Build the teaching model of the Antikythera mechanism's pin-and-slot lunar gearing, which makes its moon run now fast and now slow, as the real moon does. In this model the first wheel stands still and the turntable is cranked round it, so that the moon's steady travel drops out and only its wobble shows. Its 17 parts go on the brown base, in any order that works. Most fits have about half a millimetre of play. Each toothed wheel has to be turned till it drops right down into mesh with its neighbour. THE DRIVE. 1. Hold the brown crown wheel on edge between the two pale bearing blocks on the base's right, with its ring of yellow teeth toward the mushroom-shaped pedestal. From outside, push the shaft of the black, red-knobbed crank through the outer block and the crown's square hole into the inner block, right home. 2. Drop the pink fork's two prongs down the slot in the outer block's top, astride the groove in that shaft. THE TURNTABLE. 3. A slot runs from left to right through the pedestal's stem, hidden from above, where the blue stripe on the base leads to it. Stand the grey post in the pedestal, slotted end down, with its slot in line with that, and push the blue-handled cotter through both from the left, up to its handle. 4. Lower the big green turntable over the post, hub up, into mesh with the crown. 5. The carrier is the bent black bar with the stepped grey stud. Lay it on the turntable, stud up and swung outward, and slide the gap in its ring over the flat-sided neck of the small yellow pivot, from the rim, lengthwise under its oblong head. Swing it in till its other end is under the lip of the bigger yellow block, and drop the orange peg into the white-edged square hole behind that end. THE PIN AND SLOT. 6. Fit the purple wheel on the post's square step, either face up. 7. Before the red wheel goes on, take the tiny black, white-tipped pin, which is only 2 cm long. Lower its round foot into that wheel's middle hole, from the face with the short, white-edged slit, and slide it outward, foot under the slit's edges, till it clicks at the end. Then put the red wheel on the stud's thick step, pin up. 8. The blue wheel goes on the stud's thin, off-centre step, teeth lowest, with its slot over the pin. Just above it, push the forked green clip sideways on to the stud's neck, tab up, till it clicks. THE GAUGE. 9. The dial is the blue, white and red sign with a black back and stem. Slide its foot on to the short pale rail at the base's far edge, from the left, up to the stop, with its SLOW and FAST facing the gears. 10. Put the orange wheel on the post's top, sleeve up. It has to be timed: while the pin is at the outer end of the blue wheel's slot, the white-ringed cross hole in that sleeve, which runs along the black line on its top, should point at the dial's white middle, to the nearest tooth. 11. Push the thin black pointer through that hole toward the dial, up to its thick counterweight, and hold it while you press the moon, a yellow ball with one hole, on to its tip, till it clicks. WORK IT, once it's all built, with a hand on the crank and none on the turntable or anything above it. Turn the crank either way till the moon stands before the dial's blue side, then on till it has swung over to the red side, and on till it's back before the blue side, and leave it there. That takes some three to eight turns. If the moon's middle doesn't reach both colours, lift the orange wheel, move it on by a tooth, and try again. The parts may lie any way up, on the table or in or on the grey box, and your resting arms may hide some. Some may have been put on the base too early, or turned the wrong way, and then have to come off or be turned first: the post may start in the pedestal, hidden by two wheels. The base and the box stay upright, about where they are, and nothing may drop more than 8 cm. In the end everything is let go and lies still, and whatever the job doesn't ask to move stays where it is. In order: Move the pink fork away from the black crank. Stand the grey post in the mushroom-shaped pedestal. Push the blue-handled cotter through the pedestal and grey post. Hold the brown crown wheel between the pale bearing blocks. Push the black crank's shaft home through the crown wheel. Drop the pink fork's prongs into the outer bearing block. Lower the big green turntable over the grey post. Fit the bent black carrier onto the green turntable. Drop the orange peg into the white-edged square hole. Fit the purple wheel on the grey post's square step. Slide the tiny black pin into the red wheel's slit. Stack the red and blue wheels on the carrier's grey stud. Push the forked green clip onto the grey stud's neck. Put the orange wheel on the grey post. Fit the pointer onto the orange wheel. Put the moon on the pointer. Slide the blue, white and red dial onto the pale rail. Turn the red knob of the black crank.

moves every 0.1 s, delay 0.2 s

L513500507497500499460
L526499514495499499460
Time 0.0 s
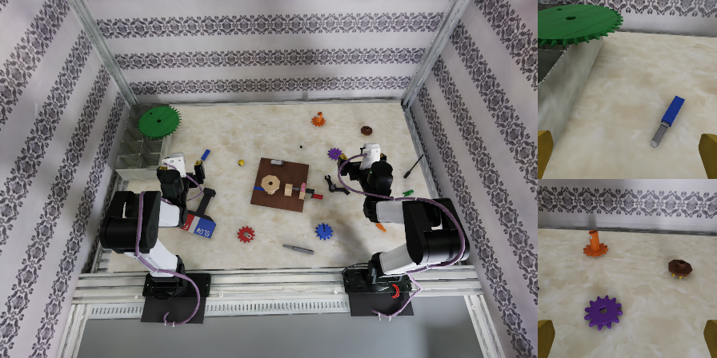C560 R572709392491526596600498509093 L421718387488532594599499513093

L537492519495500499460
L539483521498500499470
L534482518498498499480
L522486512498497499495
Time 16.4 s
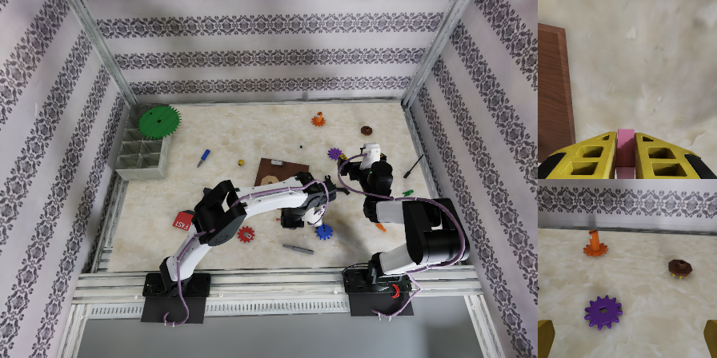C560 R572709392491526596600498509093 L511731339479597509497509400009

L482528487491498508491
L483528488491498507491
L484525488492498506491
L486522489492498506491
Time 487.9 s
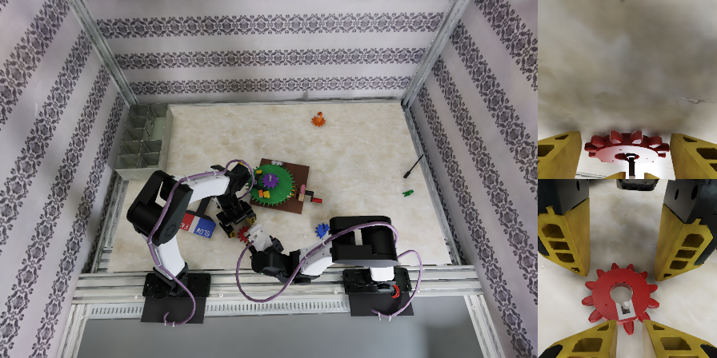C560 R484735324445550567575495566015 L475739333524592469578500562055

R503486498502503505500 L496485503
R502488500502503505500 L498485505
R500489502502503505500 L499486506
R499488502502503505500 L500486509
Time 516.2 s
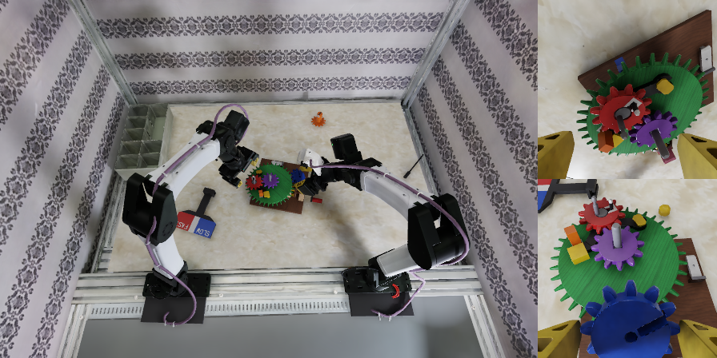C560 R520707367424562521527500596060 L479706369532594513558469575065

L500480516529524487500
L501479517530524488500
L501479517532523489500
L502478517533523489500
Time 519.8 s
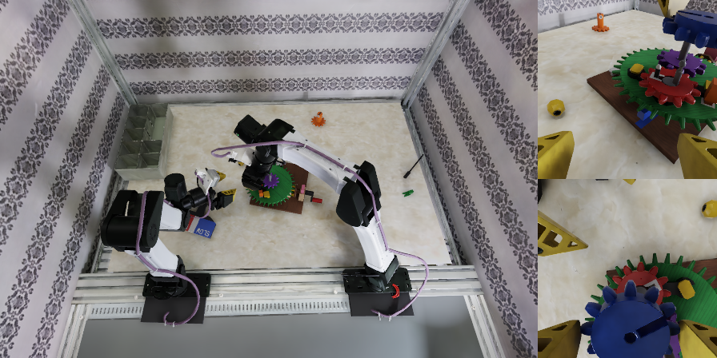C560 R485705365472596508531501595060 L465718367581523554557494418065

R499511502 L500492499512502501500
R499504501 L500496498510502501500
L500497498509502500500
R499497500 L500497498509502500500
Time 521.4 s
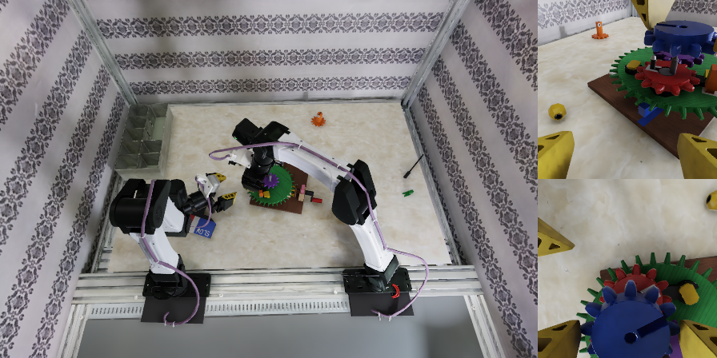C560 R485710366476597508532500595060 L465719366582518555556502417065

hold
hold
R500501500501501500490
R500503500
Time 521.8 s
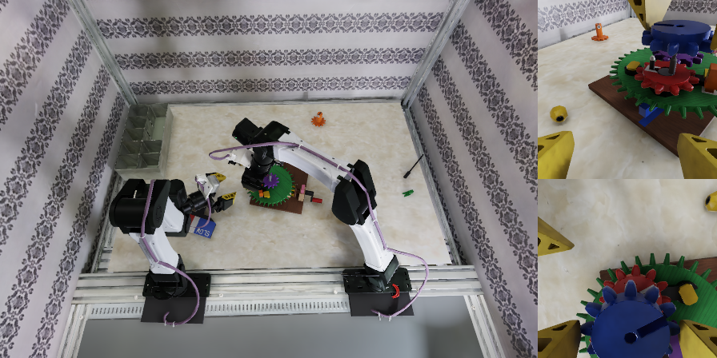C560 R485709366476597508531500595060 L465719366582518555555503417065

R500504500
R501505499
R503507499
R504508499
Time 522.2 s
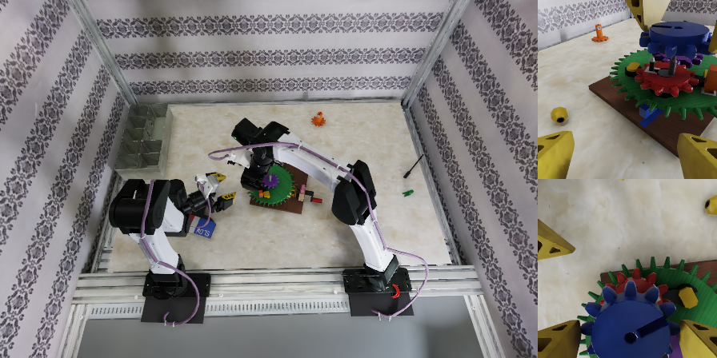C560 R484709367475596508531500595060 L465718366582518555555504417065

R504507499
R504506500
R505506500
R505506499
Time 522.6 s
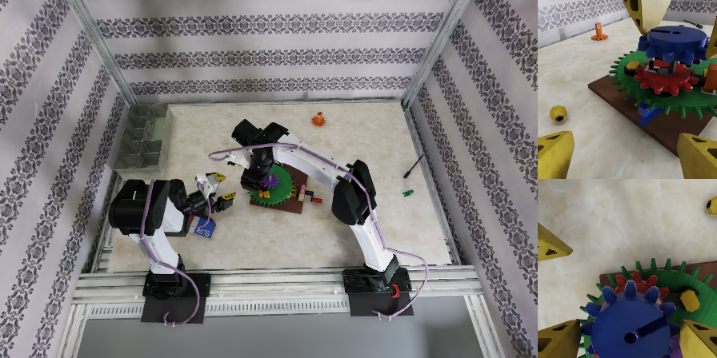C560 R483711367475596508531500595060 L465719366582519555555502417065

R506507498
R506508498
R506508498
R506508498
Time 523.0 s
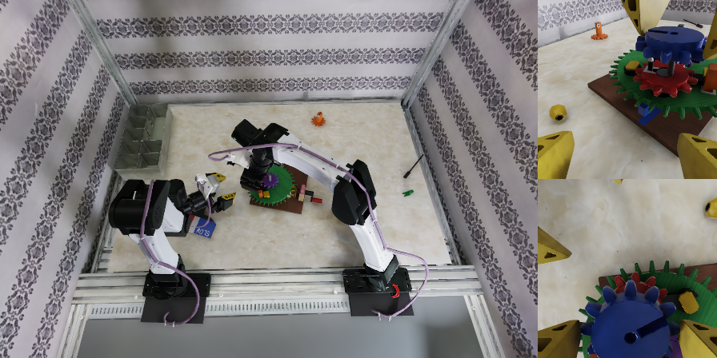C560 R483711367474596509531500595060 L465719366582519555555502417065

R506508498499502498490
R506508498
R506507498499502498490
R506508498498502498490
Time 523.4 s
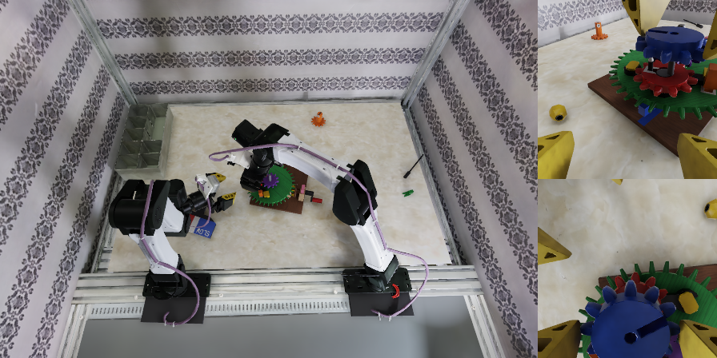C560 R483711367473596510531499595060 L465719366582519555555502417065

R506507498498502497490
R506507498498502497490
R506507498498501497490
R505507498498501497490
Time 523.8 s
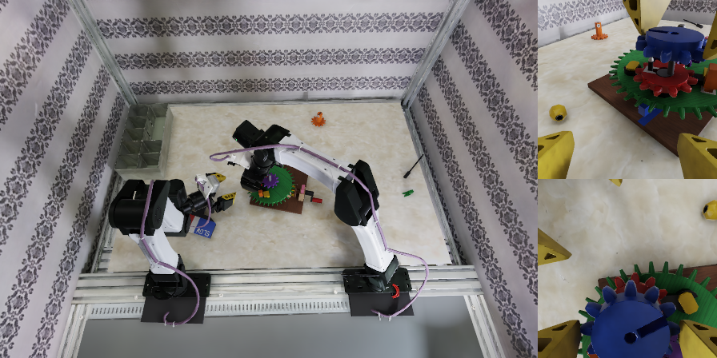C560 R483711367473596510532499595060 L465719366582519555555502417065

R504506498498501497490
R504506499498501497490
R504506499498500497490
R504507499498500497490
R504506499499500497490
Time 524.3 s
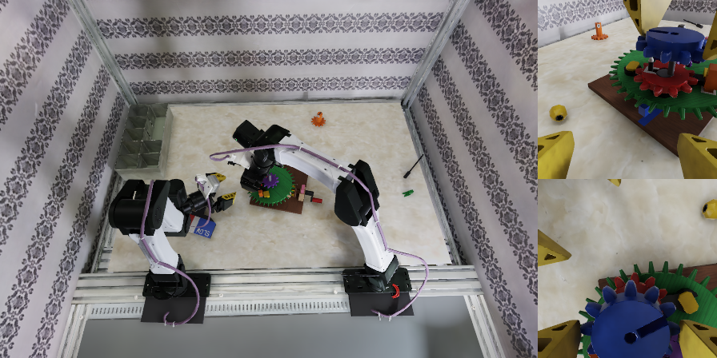C560 R483711367473596510533499595060 L465719366582519555555503417065

R504506498499500497490
R504506498499500497490
R504506499
R504506499499500497490
R504506499
R503504499498500495490
R501501499497500492490
R501498499497500493490
R502495499499500495490
R503494498
R503494499
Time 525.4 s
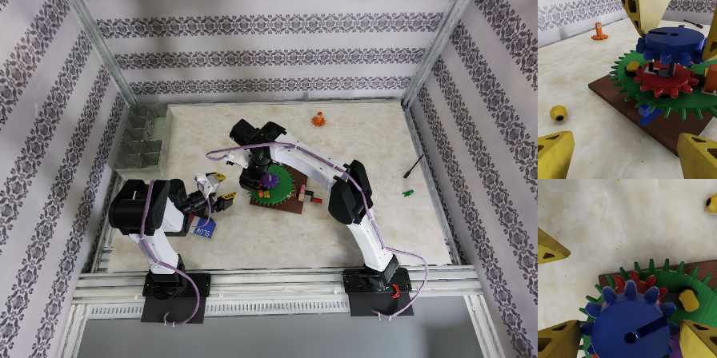C560 R483711367478597508532500595060 L465719366582519555555503417065

R497492501
R495490502502500503490
R495490502502500504490
R495491502502500504490
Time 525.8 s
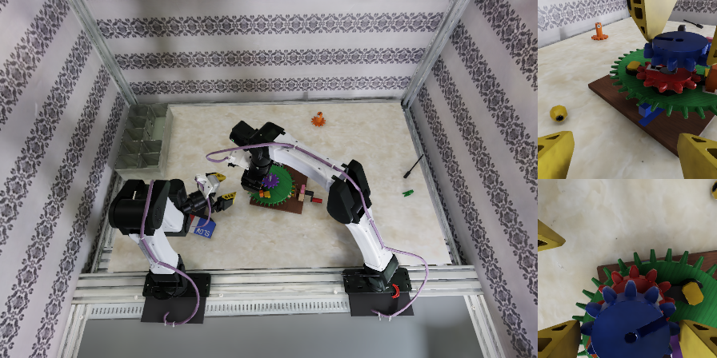C560 R485712366482598507533500594060 L465719366582519555555503417065

R495491502502500504490
R495491502502500504490
R495491502502500504490
R495490502502500504490
R495490502502500504490
R495490502502500504490
R495490502502500503490
R496491502502500503490
R496491501502500503490
R496491501502500503490
R496491501502500503490
R497491501502500503490
R497491501502499503490
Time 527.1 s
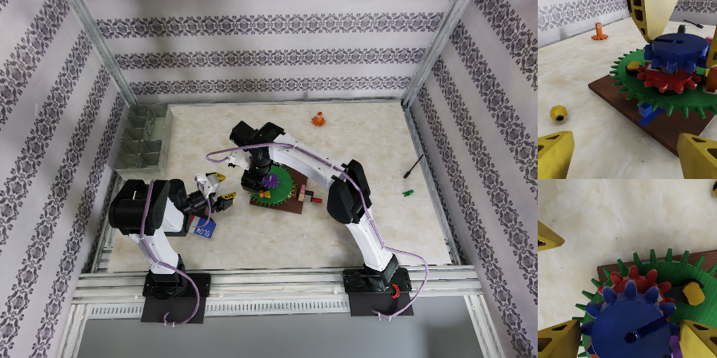C560 R485713366482598507533500594060 L465719366582519555555503417065

R497492501
R498495501
R498499501
hold
R499502500
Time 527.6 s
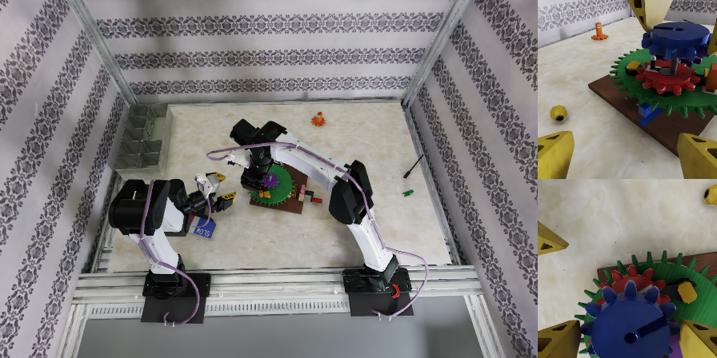C560 R485710367479597509533499594060 L465719366582519555555503417065

R500502500
R500502500
R500502500
R500502499
R500502499
R500502499
R500502499
R501502499499499501490
R503501499500498504490
R503501499499499504490
R502497500500499504490
R499494501500500504490
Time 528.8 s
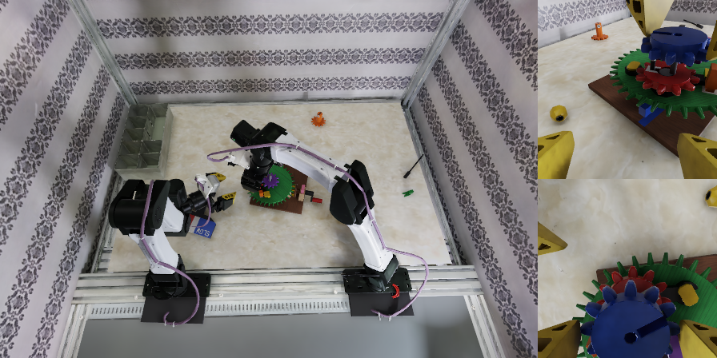C560 R485712366479597508531499595060 L465719366582519555555503417065

R500496500
R500496500
R500496500
R500495500
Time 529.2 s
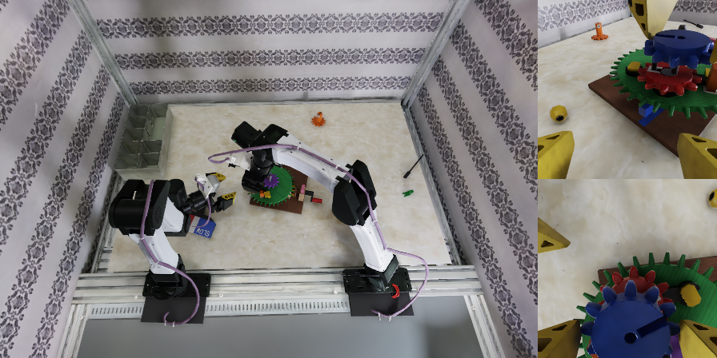C560 R485712366477597509531499595060 L465719366582519555555503417065

R500496501
hold
R502501502
R502501501
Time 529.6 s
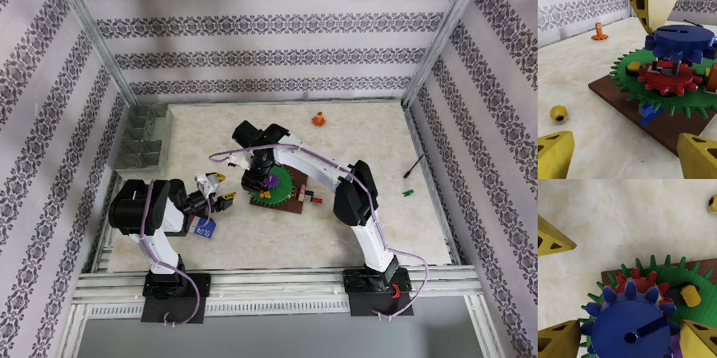C560 R484710366475596508531500595060 L465719366582519555555503417065

hold
hold
hold
R501501499500498499490
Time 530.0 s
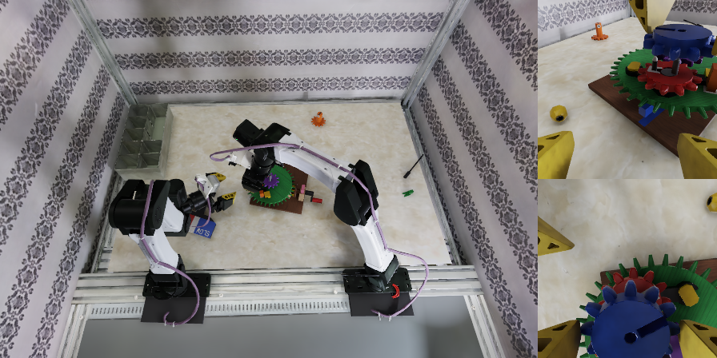C560 R485710366475596508531500595060 L465719366582519555555503417065

R502500499500495499490
R502501499500495499490
R502501499499496500490
R502501499
R501502499
R501502499
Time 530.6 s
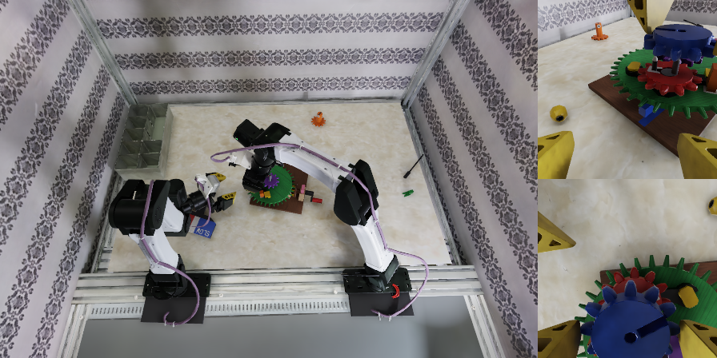C560 R485710366474596507528500596060 L465719366582519555555503417065

R501503498
R501503499
R501503499
R500502500
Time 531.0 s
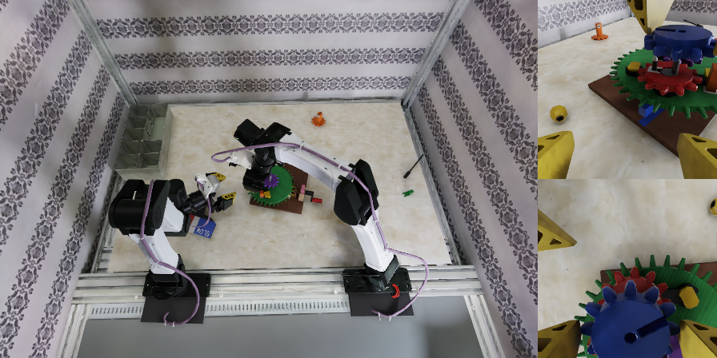C560 R485711366475597506527501596060 L465719366582519555555503417065

R500503500
R500503500
R500502500
hold
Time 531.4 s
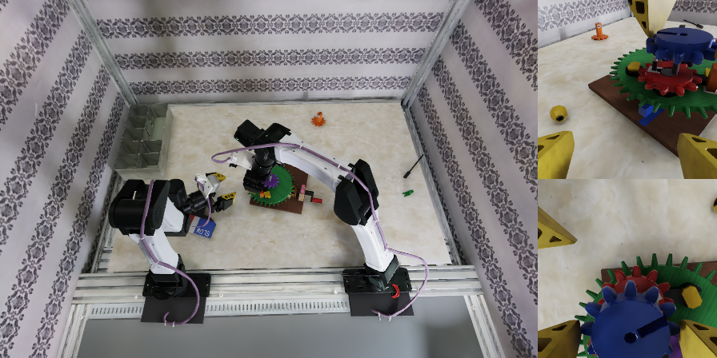C560 R485711366475597506527501596060 L465719366582519555555503417065

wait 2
R500502500
R500503500501500499490
R500503500
R500504500
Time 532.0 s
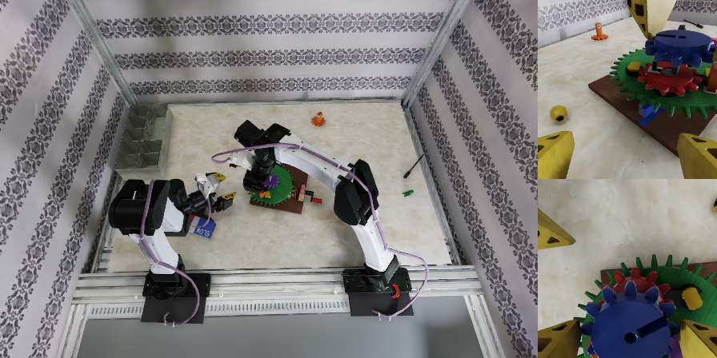C560 R485712366475597506527501596060 L465719366582519555555503417065

R500503500
R500502500
R500501500
R500501500
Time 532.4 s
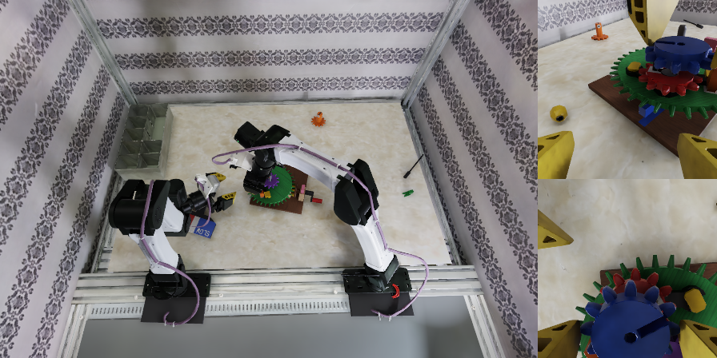C560 R485713366475597506527501596060 L465719366582519555555503417065

R500501500
R500501500
R500501500
R500501500
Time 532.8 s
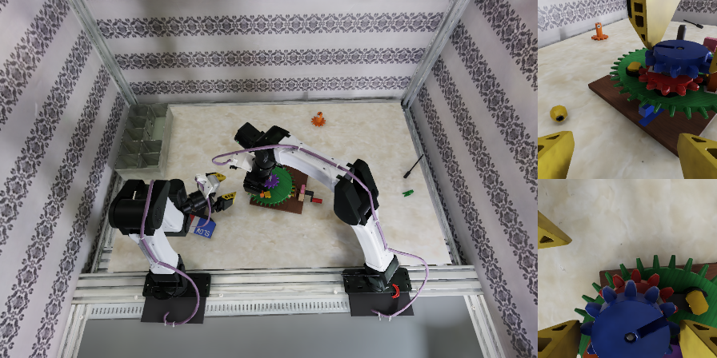C560 R485714366475597506527501596060 L465719366582519555555503417065

hold
hold
hold
hold
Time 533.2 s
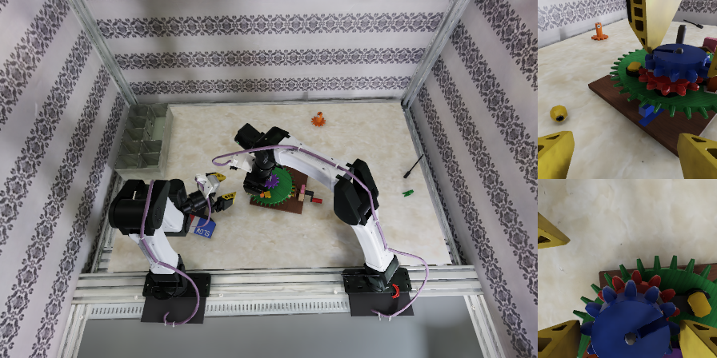C560 R485715366475597506527501596060 L465719366582519555555503417065

hold
hold
hold
hold
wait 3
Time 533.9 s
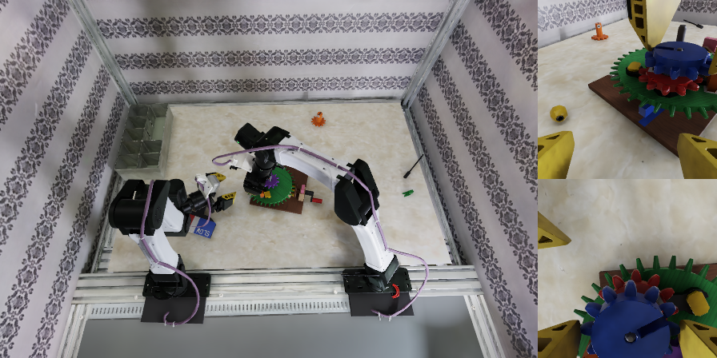C560 R485714366475596506527501596060 L465719366582519555555503417065

R501502501
R501504501500499499490
R501505501
R500506501
R500507500
R500507500
R500506500
R500505500
R500504500
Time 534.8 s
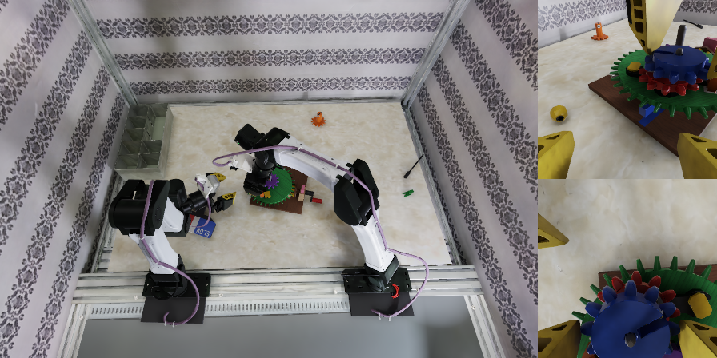C560 R485715366475596507527501596060 L465719366582519555555503417065

R501504500
R501504501
R501503500
R500503500
R500503500
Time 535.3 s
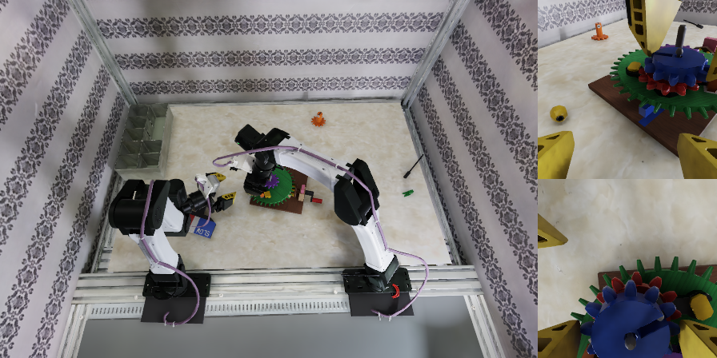C560 R485716366475596507526500597060 L465719366582519555555503417065

R501503500
R500503500
R500503500
R500502500
R501502500
R500502500
R500502500
R500502500
R500501500500500500514
R500500500500500500507
hold
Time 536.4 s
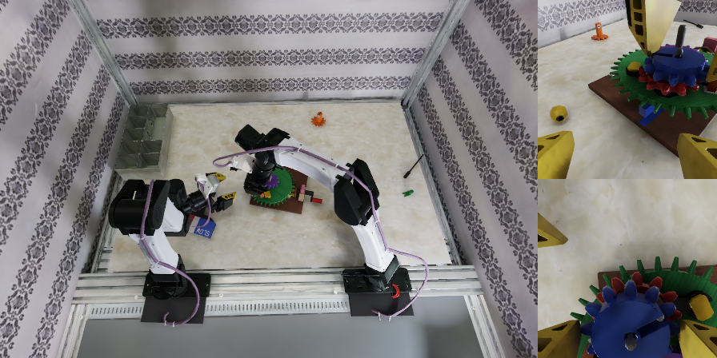C560 R485716366475597507526500597063 L465719366582519555555503417065

hold
R503492496499500500500
R507484493498499499500
R517472499498506499460
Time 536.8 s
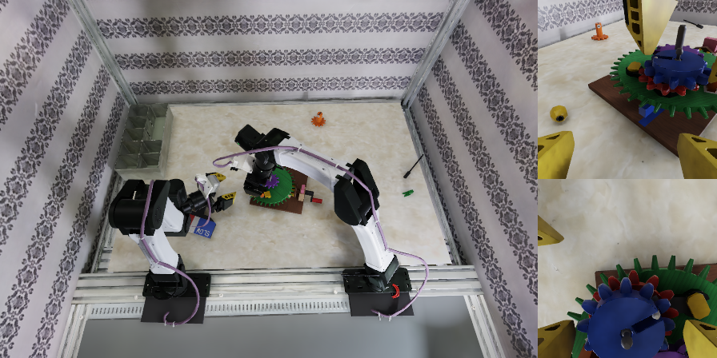C560 R485716366476597507526499597067 L465719366582519555555503417065

R524459506500512500460
R533455513502518501465
R544456518502523501466
R547458519503522500466
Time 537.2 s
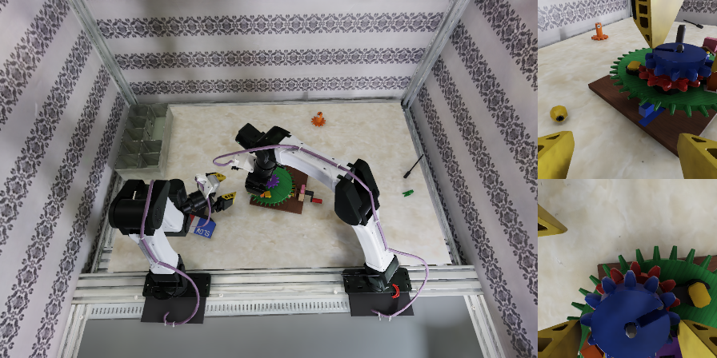C560 R488713366477597506531502595060 L465719366582519555555503417065

R556453520504525499490
R559448521506526499490
R547449517508521500490
R538447514510518501490
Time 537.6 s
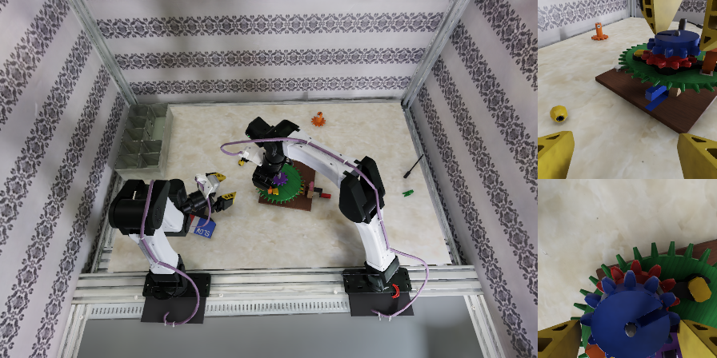C560 R497713370481598505546504589060 L465719366582519555555503417065

R538442513511519503490
R541437513512522504490
R536438512512518505490
R533438512513517505490
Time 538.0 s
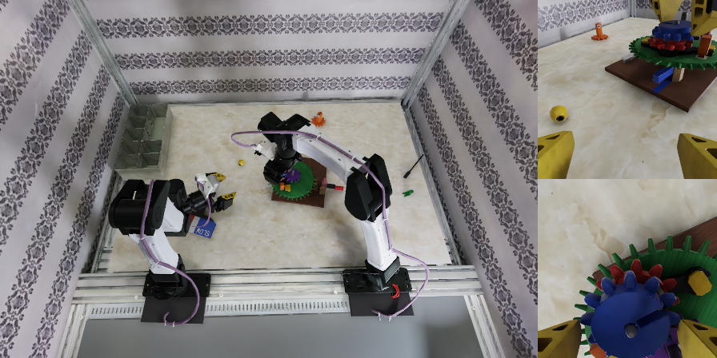C560 R506713373487599506558503581060 L465719366582519555555503417065

R539437513514519504490
R546434512515523503490
R540435511515519503490
R532438510516515503490
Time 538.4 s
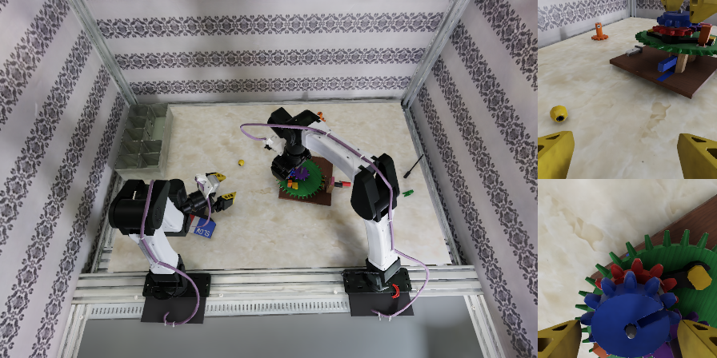C560 R514710375489599506569503572060 L465719366582519555555503417065

R527442510516512502490
R536444512516517501473
R543462510509522501500
R535481506504519500500
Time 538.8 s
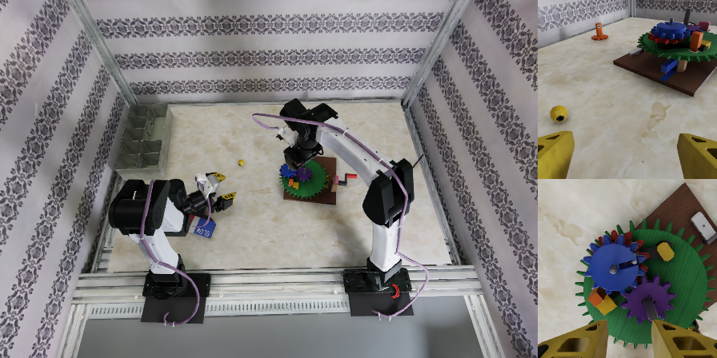C560 R522696377488597520577497564025 L465719366582519555555503417065

R500500500500500500500
R500500500500500500500
hold
hold
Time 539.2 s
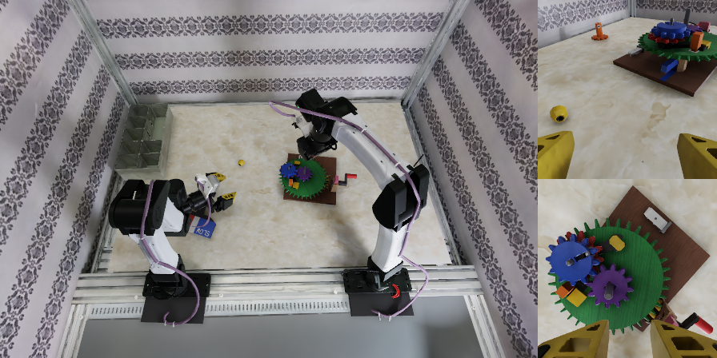C560 R529693380491597524583494555025 L465719366582519555555503417065

hold
R499484497503500502522
R499467495507500504522
R506453492511492505512
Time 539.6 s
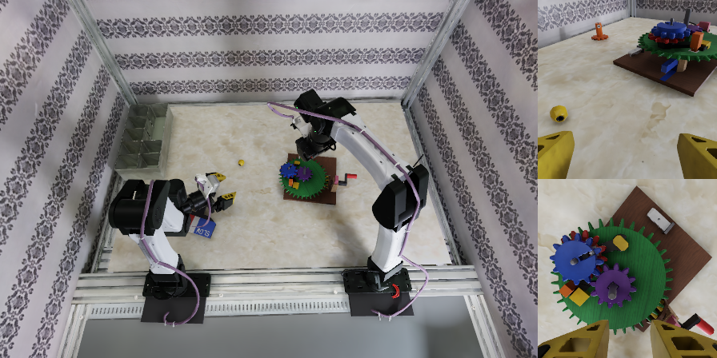C560 R529693380491597524583494555035 L465719366582519555555503417065

R514440491514485505500
R521452492511479502500
R526473494505476498500
R527498495499474495500
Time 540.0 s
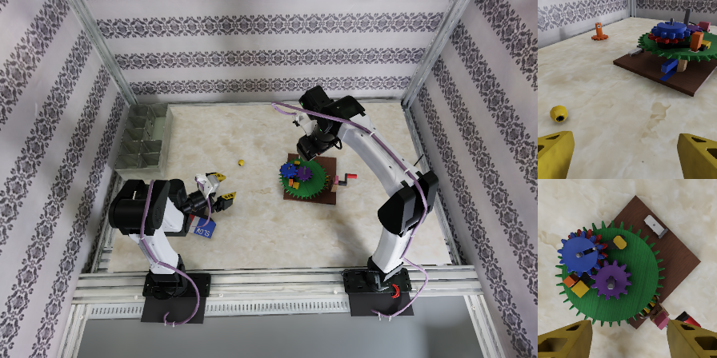C560 R532683378487594532578490562046 L465719366582519555555503417065

R524512494495472494500
R522519491492470495500
R521521490491469496500
R520522489491469498500
